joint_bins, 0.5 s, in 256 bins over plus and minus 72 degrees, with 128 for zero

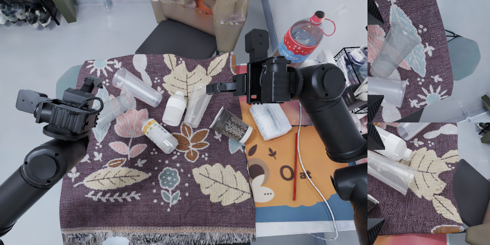R joints -41 -34 29 -101 -133 56 -81, 504 -110 154, 37 29 -88, 9 -96 -27, 108. L joints -25 59 -31 -130 126 -30 90, 482 301 157, 45 8 -89, 85 -35 40, 108. Camera 188 37 761, 33 -2 -94, -6 -100 0

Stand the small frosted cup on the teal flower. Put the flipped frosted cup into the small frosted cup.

113 133 150 144 118 103 124 255 90 131 89 141 152 88 128 255
